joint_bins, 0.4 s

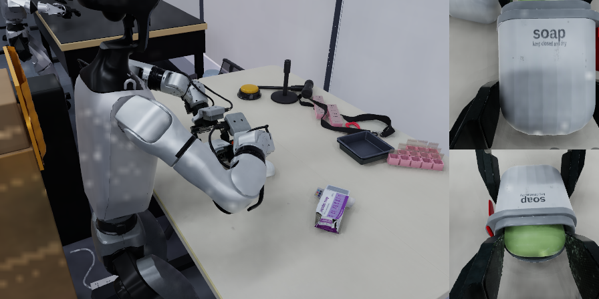R joints -43 -44 42 -11 31 34 49, 246 3 55, -3 81 -58, 100 0 -5, 47. L joints -46 62 -53 -9 -33 22 -49, 245 63 33, -1 -70 -71, -100 -1 3, 67. Camera -193 -736 612, 43 73 -53, 86 -50 0

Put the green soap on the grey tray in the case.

128 127 128 127 127 128 127 184 128 128 128 128 128 128 128 84
